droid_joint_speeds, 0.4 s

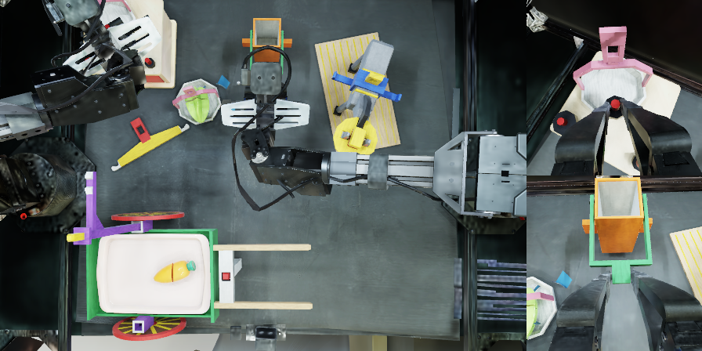R joints -4 29 -5 -55 73 109, 196 3 112, 78 0 -62, -1 -100 -1, 17. L joints 24 -6 29 52 79 -113, 267 276 183, 67 38 -64, 49 -87 0, 9. Camera -3 0 852, 3 1 -100, 0 -100 -1

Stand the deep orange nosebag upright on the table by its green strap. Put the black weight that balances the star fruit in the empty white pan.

[-0.01, -0.01, 0.00, 0.02, 0.00, -0.02, 0.95, 0.00, 0.00, 0.00, 0.00, 0.00, 0.00, 1.00]
